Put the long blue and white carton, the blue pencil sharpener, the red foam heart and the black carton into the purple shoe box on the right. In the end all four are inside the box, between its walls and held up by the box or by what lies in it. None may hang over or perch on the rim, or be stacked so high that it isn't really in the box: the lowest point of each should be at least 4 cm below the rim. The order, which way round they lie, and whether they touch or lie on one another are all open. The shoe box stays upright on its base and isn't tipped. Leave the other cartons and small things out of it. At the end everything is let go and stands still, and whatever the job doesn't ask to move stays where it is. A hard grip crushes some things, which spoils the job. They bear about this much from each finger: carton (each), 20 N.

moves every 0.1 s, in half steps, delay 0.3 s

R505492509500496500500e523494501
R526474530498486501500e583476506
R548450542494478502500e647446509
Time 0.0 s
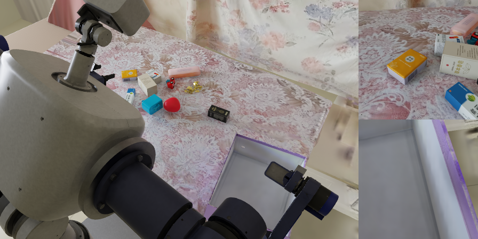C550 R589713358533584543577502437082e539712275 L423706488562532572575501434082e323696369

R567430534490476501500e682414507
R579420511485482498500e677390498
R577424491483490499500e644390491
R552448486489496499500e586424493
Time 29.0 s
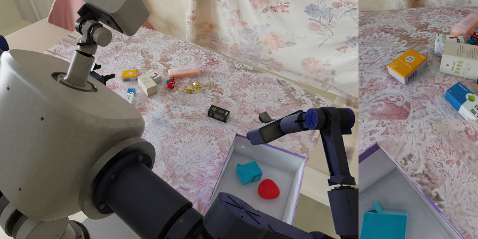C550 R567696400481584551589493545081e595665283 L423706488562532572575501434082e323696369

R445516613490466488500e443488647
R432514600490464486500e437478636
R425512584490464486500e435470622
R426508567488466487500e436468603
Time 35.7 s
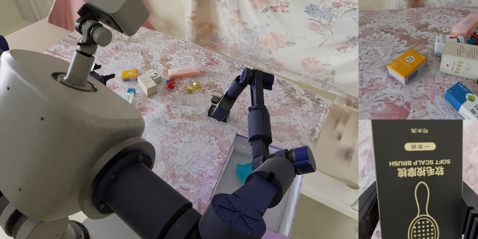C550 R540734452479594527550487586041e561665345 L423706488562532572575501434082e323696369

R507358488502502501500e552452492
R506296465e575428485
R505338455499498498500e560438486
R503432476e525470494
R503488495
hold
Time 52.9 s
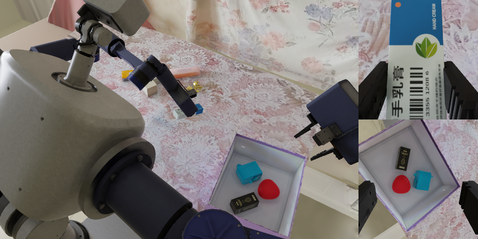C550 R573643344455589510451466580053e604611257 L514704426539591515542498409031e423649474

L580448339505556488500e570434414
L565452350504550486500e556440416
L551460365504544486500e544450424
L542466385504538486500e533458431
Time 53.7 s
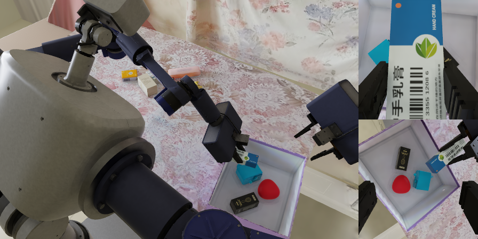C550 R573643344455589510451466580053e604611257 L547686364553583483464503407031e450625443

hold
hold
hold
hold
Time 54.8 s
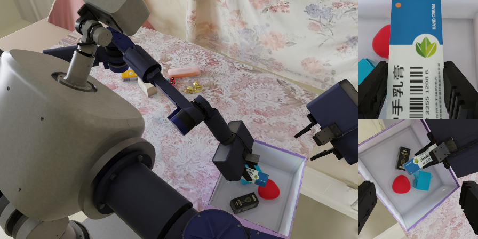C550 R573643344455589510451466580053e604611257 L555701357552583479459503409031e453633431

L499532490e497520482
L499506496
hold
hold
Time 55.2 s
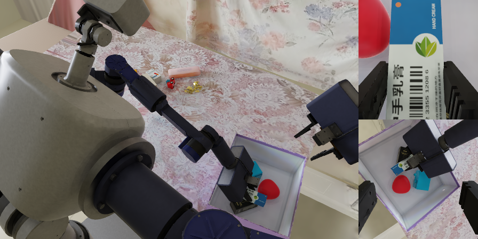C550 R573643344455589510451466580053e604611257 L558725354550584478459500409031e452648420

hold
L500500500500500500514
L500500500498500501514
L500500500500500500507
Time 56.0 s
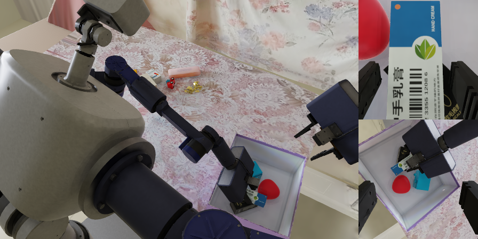C550 R573643344455589510451466580053e604611257 L559725354550584478459500409044e452648420

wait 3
L496486501e501494510
L483450507499500502500e502474535
L471406515e502452562
L466382519e501440571
L464382519501500498500e497440564
L475418514e496458543
L492466509e497482518
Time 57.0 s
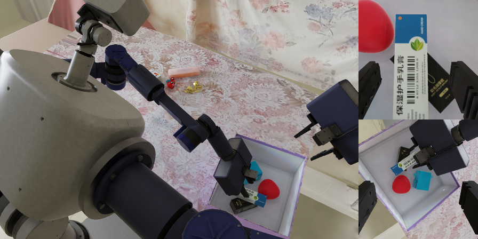C550 R573643344455589510451466580053e604611257 L554711355548584477459499409044e452642427

L499494504
hold
hold
hold
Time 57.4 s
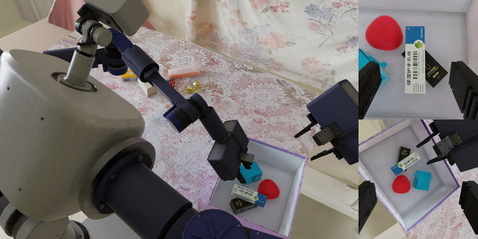C550 R573643344455589510451466580053e604611257 L550697357550584478459500409044e452634435

hold
hold
hold
hold
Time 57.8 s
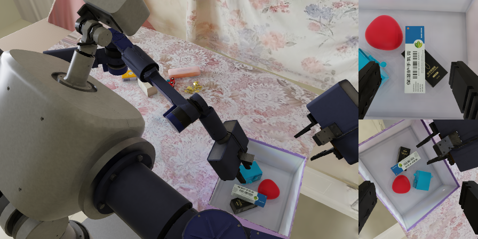C550 R573643344455589510451466580053e604611257 L550697357550584478459500409044e452634435

hold
hold
hold
hold
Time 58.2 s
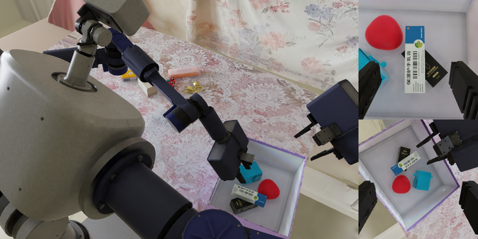C550 R573643344455589510451466580053e604611257 L550697357550584478459500409044e452634435

hold
hold
hold
hold
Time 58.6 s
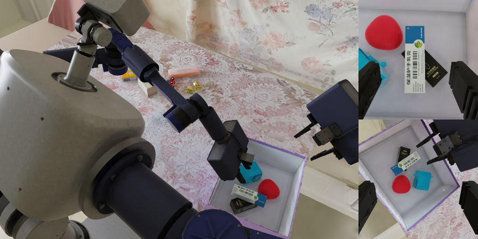C550 R573643344455589510451466580053e604611257 L550697357550584478459500409044e452634435

done
